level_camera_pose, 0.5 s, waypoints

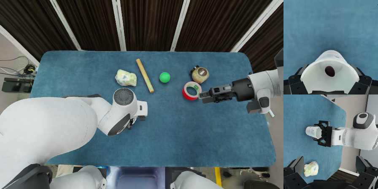R 229 544 193, -86 51 -6, -50 -86 -9, 85. L -62 819 182, 0 100 0, 2 0 -100, 66. Camera 871, 0 93 36, 100 0 0
R557636298414551494450414491085 L484705295500600500502500400066

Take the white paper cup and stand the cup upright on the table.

R557637298414551494450414491085 L485705295500600499501499400085
